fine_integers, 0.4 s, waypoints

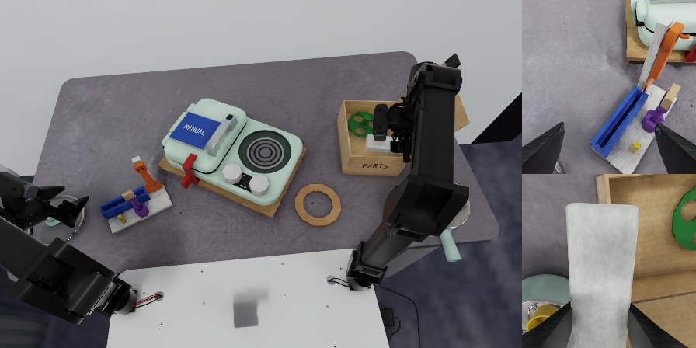R 285 -426 208, 11 -10 -99, 96 -26 14, 40. L 222 387 199, 69 -38 -61, -48 -88 0, 71. Camera -146 -44 865, 50 -3 -87, -9 -100 -1
28493,-42616,20800,23777,18143,396,3959,22171,38736,19909,25630,-6520,12526,7140

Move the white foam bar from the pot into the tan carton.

35672,-42788,13778,23549,20695,-605,2768,22171,38737,19909,25648,-6528,12526,7208
